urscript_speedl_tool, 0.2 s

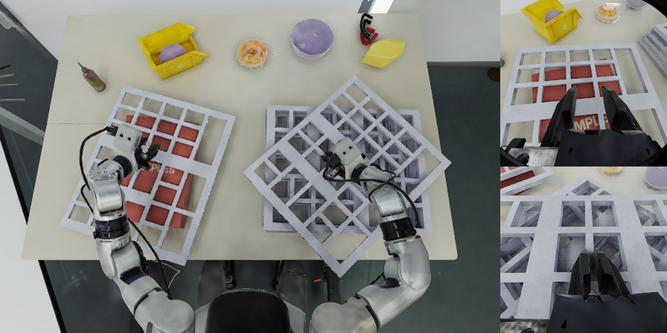R 194 780 237, -53 63 57, 74 2 67, 8. L -258 747 264, 34 62 71, 91 -3 -42, 35. Camera 880, -1 97 26, 100 1 0

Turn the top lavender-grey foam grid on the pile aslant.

speedl(in_tool([-0.031, -0.003, 0.024, 0.06, 0.02, 0.01]), a=5) # right
rq_move(255) # right
speedl(in_tool([0.059, 0.107, 0.082, -0.13, 0.00, 0.10]), a=5) # left
rq_move(147) # left
